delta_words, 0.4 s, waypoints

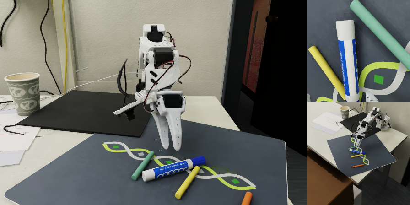R 30 213 363, 6 88 -46, -33 46 82, 38. Camera 265, 0 36 93, 100 -1 0

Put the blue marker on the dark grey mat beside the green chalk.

R right 5 down 33 near 8 tipaway 1 ccw 2 tipleft 1 close 2
